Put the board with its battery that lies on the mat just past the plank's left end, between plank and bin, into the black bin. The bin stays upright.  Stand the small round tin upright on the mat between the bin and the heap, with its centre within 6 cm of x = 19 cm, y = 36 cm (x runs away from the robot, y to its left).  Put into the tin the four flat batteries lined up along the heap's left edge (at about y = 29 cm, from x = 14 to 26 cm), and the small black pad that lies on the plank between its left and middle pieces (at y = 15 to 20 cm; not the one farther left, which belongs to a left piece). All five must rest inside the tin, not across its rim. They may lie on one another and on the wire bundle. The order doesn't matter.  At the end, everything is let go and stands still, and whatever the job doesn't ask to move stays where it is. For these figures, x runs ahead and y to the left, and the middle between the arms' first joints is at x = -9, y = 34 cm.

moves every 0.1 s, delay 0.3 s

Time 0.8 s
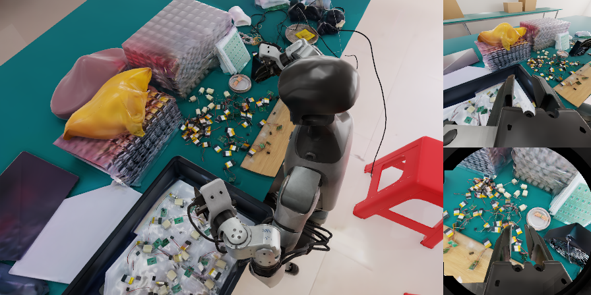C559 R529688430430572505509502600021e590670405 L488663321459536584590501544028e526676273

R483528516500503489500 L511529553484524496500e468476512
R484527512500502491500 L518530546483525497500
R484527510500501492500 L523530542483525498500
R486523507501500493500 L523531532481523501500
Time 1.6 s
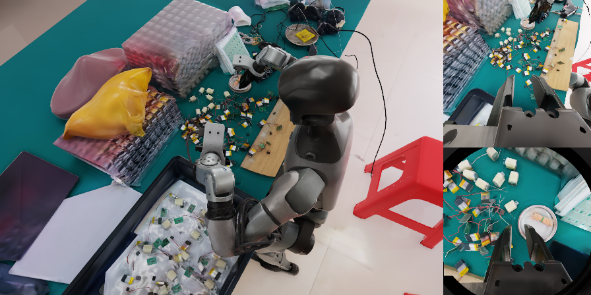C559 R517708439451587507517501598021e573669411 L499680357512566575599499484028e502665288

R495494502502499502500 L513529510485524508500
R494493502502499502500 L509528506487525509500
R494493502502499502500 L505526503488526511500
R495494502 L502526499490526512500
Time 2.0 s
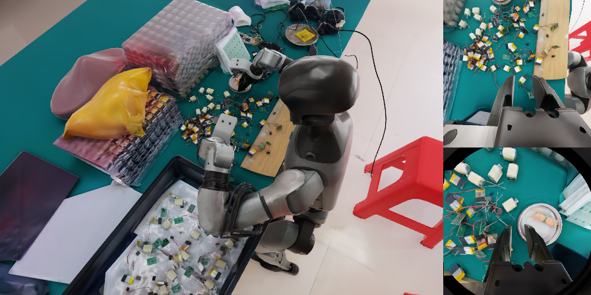C559 R517711439454588507518501598021e570670411 L506691362527581553591497458028e496660298

R498496501 L501526498491527512500
R498497501 L499523498493525512500
R499498501 L498519499495524512500
L497512501498518510500
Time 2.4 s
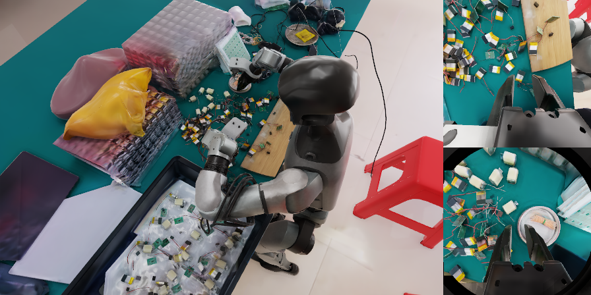C559 R516710439453588508517501598021e570669411 L510703362532590529574496433028e494657306

L496507502499514508500
L496500505501508506500
L496496506502504504500
L496493507503502503500
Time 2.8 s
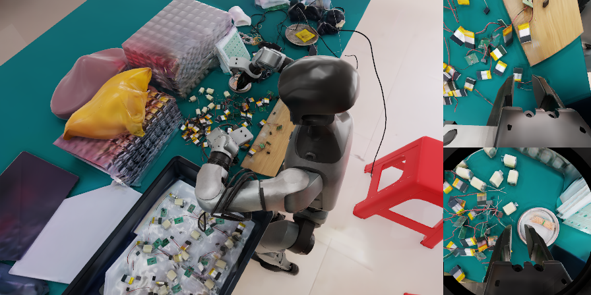C559 R516710439452587508517500599021e570669411 L511711359528595514556495417028e494656310

L496492508503502503500
L496492508503502503500
L495492508503501503500
L497494506503501502500
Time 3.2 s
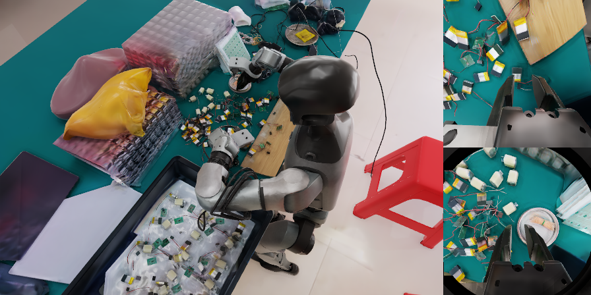C559 R516710440452587508517500599020e570669411 L511712359527596511552495415028e494656311

L498496505
L499497503
L500498502
hold
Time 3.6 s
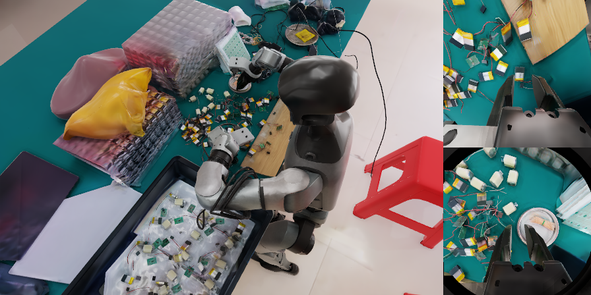C559 R516710440452587508517500599020e570669411 L510711360525596513552498414028e494656311

hold
hold
hold
R499507500 L499507500
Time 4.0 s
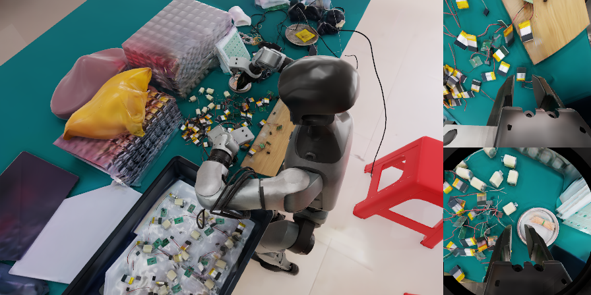C559 R516710440452587508517500599020e570669411 L510710361525596514551499414028e494656311

R498515501 L498515500500501500500
R498517500 L497519500
R498516499 L498519499
R499512498 L499514499
R500511497 L500512498
R499510497 L500510498
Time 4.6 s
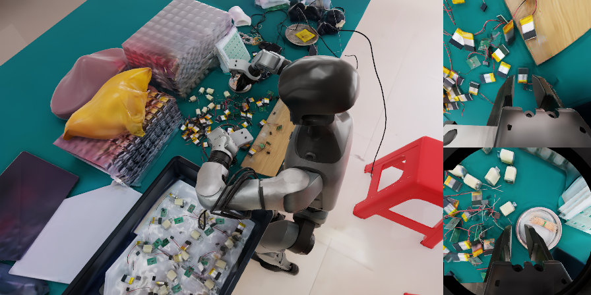C559 R515713440452587509518500598020e569671410 L509714361525596514550500414028e495657311

R500511497 L500510498
R500509496 L501510498
R500506496 L501511498
R500504496 L501509498
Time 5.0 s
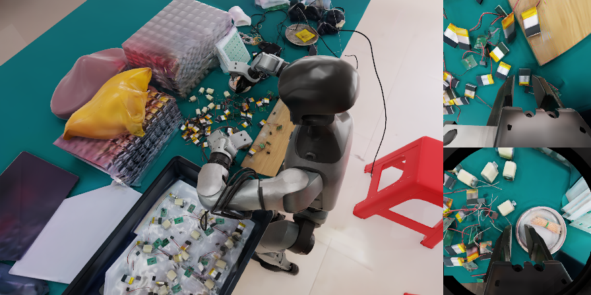C559 R515716441452587509518499598020e569672409 L509717362525596514550500414028e495659312

R500504496 L501507497
R500504496499499500480 L501505497499501499483
R500503496499499500480 L501505497499501499483
R499502498500499500492 L501505497499500500490
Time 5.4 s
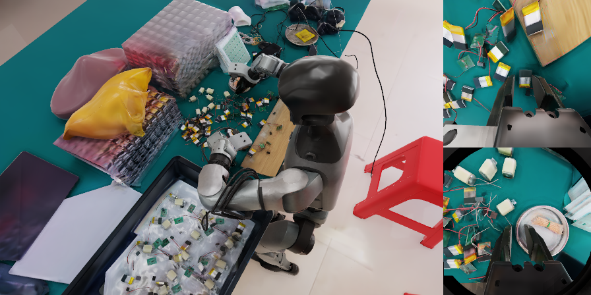C559 R515717441452587509518499598020e569672409 L509719362525596514550500413028e495660312

R500502498 L501505497499499500492
R500502498 L501505497499499500492
R500502498 L500505497499499500492
R500495498 L500496497
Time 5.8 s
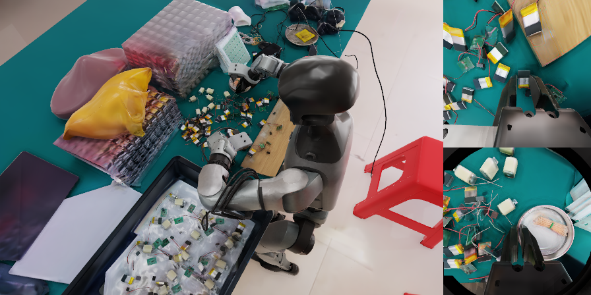C559 R515718440452587509517500598004e569672409 L509719362526596514549500413020e495660312

R500488498 L500487497
R500478498 L500472497
R499470498 L502460500
R497472497 L503464500
R497477497 L504472499
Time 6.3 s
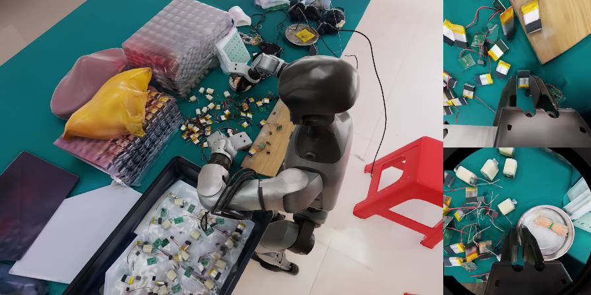C559 R516716440452587510517498598004e569672409 L508717361523596514550500413020e495659312

R498487497 L504485498
R498493499 L502492499e500501498
R498496499 L502497499
R498496499
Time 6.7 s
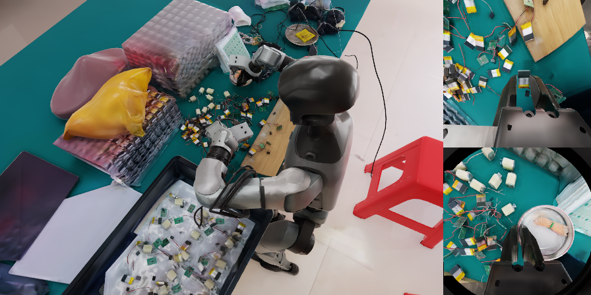C559 R516708440453588510517498599004e569668412 L508706361523596514550501413019e494653311

R498497499
R498497500
R498497500
R499498500
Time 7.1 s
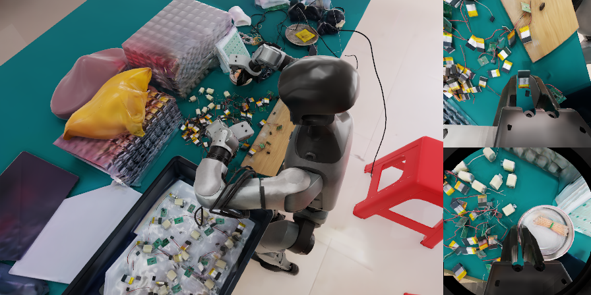C559 R515707440453588509517499599004e569668412 L509705361525596514550499413019e494653311

hold
hold
hold
R499500492500496500497 L499492500500499499490
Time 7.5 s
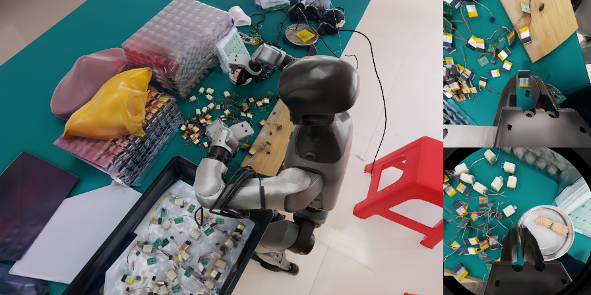C559 R515707440452587509517499599004e570668412 L509704361525596513550499413019e494653311

R498500484500491500497 L498483500501497498490
R497500470500483500497 L496466500502495497490
R497500460500477499497 L495454499502493496490
R495500451500472500497 L488452487503492495490
R494500446500470500497 L482457475503492494490
R494500443499469500497 L476473462503493495490
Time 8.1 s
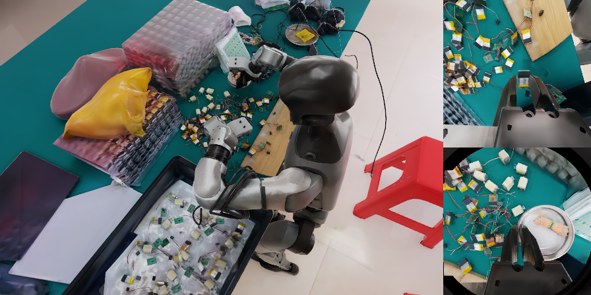C559 R514706434451587503505499600004e571668412 L507697361525595516553500415019e494650308

R495500443499469499497 L475486457503497497490
R497501444500469499497 L472496452502498497490
R496501444500469499497 L471498452502499498490
R497502444500469499497 L468498452502498499490
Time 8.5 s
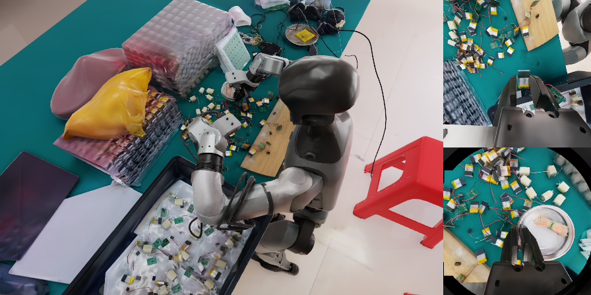C559 R512705416452587486470499595004e573668412 L499685351527594521563499422019e495644297

R497502444499469499497 L466498451502497499490
R499503444499469499497 L468507453502496500490
R498503444500469499497 L468516454502495500490
R499503445500469499497 L477533466500494502490
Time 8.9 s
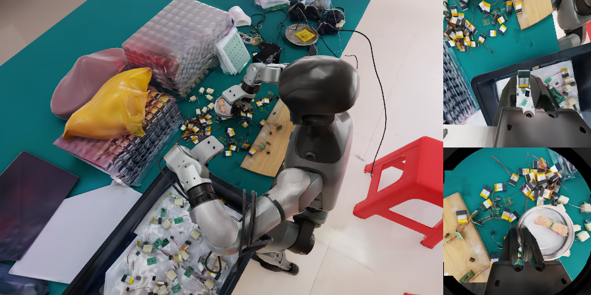C559 R510704397461587469437499578004e569667412 L489684333530593523566498425019e501643283

R499504445500469499497 L485545478499494503490
R500507445500469498497 L493546488498495503490
R499510445500470498497 L495539493498496502490
R499521448500474498497 L497528497499497502490
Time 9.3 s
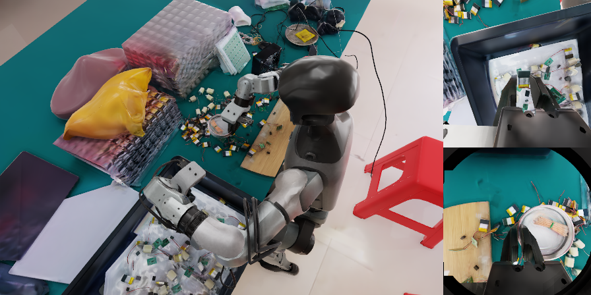C559 R508703378475587457413499549004e559667411 L479692319528592526570499429019e504646279

R499529451501477499497 L498522497
R499531465501484499497 L499517497
R497526476501489500497 L499516497
R498520487501494500497 L499510497500499499514
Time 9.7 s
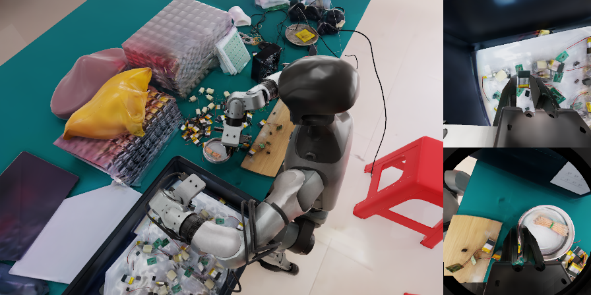C559 R507707358492586450401500516003e548668405 L478705317525594526573500432019e504650279

R498514491501497501497 L500505497500499499512
R499511495 L499493497501496498508
R500510495 L499484495502493497500
R500507496499499500514 L497468494505488496500
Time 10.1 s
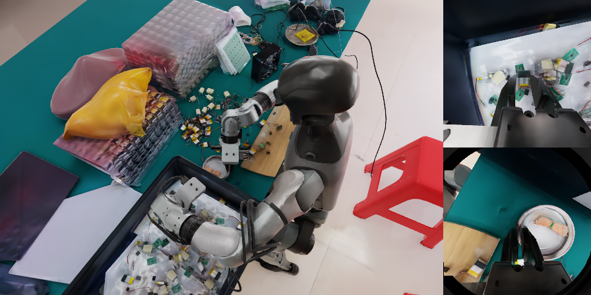C559 R507715351499587450400501504003e544671399 L478709317524594526573500432026e503651279

R500504495499499500510 L496455496509485495500
R500493497499499500507 L496449497510483494500
R501484498 L497450498510484493500
R500477511500497500529 L498461499509487494500
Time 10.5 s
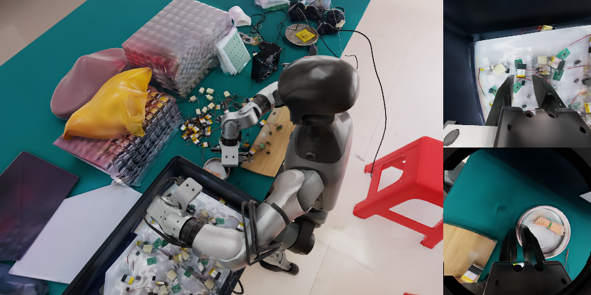C559 R506718351499587451400501504010e544672399 L476703315524593529579499438030e505649278

R499475523501495500529 L499471499507490496500
R498484534501492500516 L499484500505494498500
R498491537501491500500 L499491500503496499500
R498497530501492500500 L500497501
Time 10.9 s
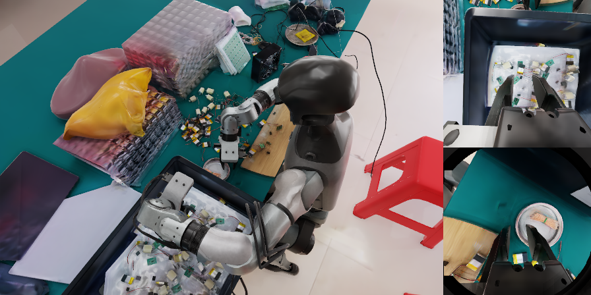C559 R506713355499588453400501503033e544670401 L475688313523588541587499452030e507643275

R497498521500494501500 L500497501
R497498508499496501500e499490505 L499497500
R498499502e498492503 L499497500
R500500497
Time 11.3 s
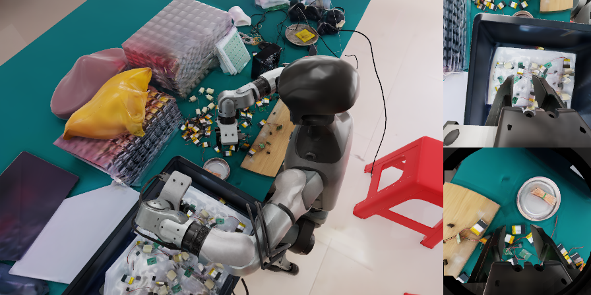C559 R506711368503590456400501495042e547665407 L475685313523587543589499455030e508642274

R501502496
R499501497
R499500498
R499500498
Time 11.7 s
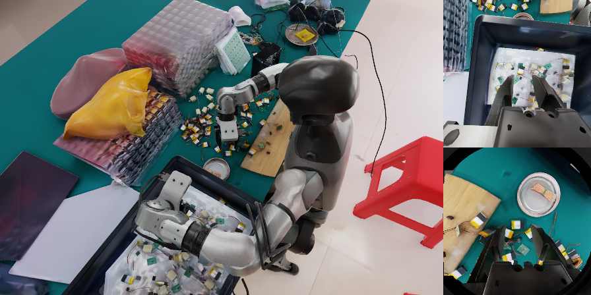C559 R506710370504590456400501492042e547662408 L475685313523587545589499455030e508642274

R499499498
hold
hold
hold
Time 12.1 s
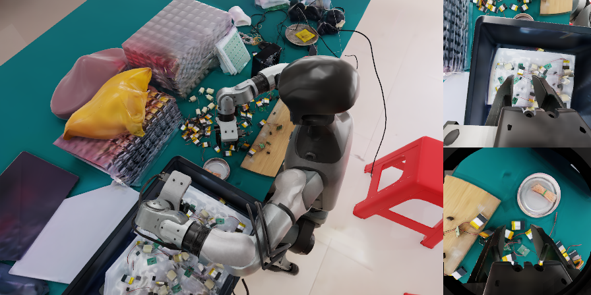C559 R506710370504589455400501492042e546662408 L475685313523586545590499455030e508642274

Re496486504
Re492472506
R502502500e489463505
R506505499499501497500e488463501
R504504502e490468499
R502502504500503499500
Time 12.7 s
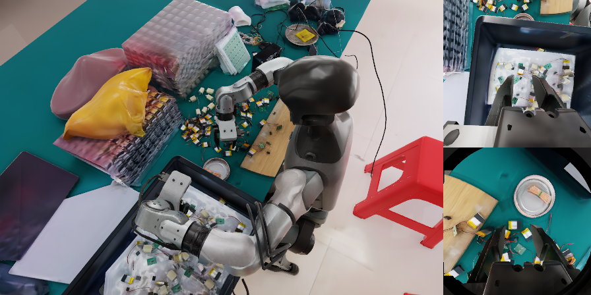C559 R504709369503590456400499491042e544657409 L475685313523586545590499456030e508642274

R497500505500504501500
R494497505501503502500
R494496504
R497497502
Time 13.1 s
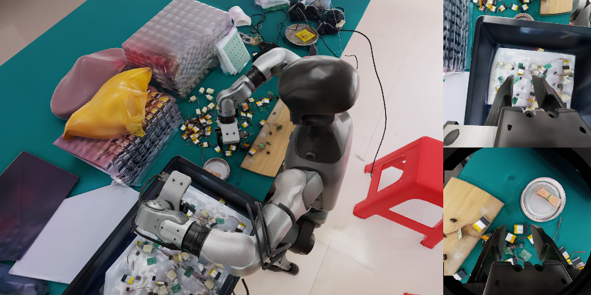C559 R507711368507589454401503490042e541649409 L475685313523586545590499456030e508642274

R498499501
hold
hold
hold
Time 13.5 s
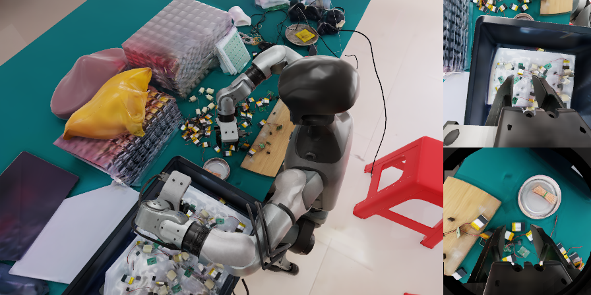C559 R506710369505589455400501492042e541647409 L475685313523586545590499456030e508642274

hold
R500508501
R501517501
R502520502
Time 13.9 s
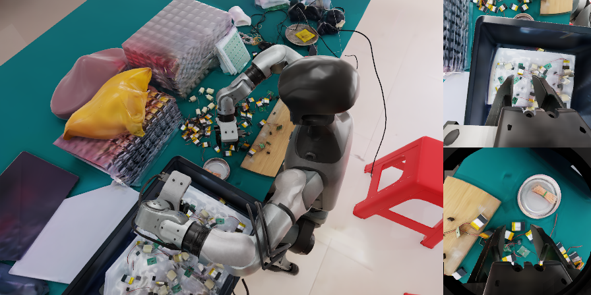C559 R506710369505589455400501492042e541647409 L475685313523586545590499456030e508642274

R502518502
R501513502
R501511501
R501510501
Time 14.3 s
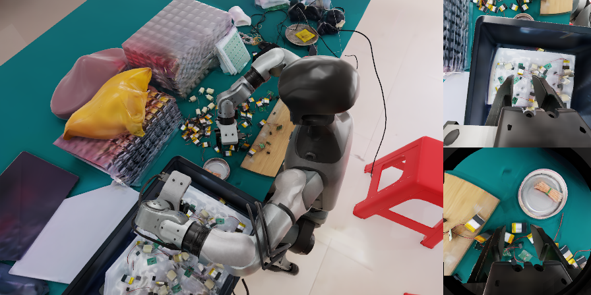C559 R506715369505589454400501492042e540650408 L475685313523586545590499456030e508642274

R501510501
R501507501
R501505501
R502504501500500500478
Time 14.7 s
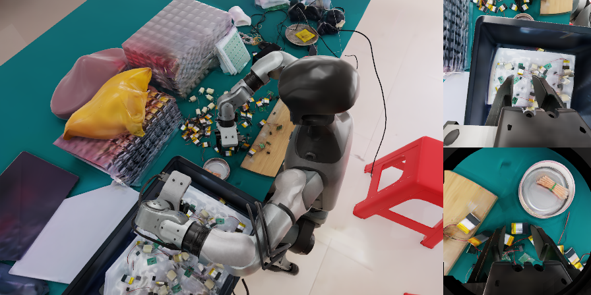C559 R506718369504589454400501492042e540652408 L475685313523586545590499456030e508642274

R503504501501500499478
R504504501501500499488
R503504502501500499492
R503504502501500499491
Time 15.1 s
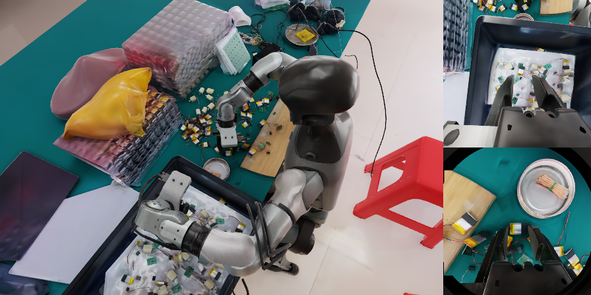C559 R505719369503589454400500492031e540652407 L475685313523586545590499456030e508642274

R503504502501501499491
R503495500
R502487500501503499490
R499477489501509499490
R494471476499513499490
R490480463499519499490
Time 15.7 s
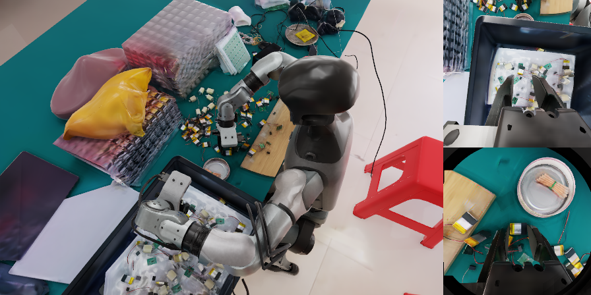C559 R505718370503589455400500493029e540652408 L475685313523586545590499456030e508642274

R488491458499523499490
R490499462499520499490
R490501472500517500490
R493506486500511500490
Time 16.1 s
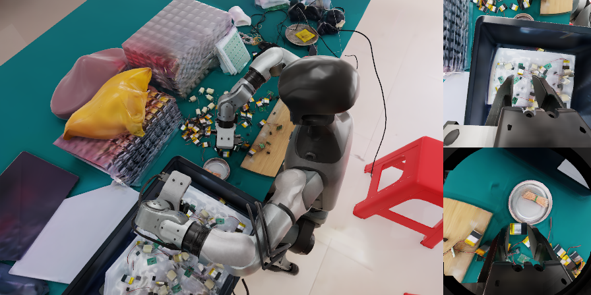C559 R502711362496589455401500510029e538648406 L475685313523586545590499456030e508642274

R496511494500506500490
R497507499
R498502499
hold
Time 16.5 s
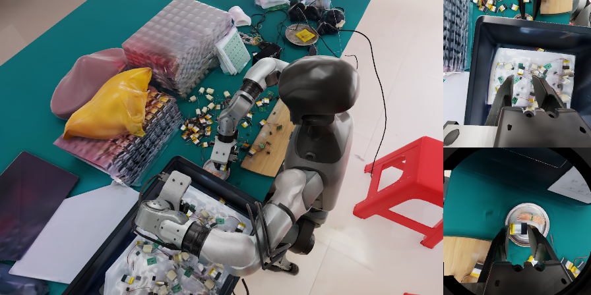C559 R500713352489589457404501528029e533652401 L475685313523586545590499456030e508642274

hold
hold
hold
hold
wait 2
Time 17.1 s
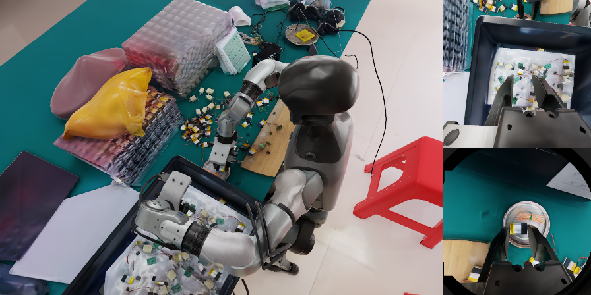C559 R500714353488589457405501530029e533653401 L475685313523586545590499456030e508642274

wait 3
R500500499500500500514
R500500499500500500505
hold
hold
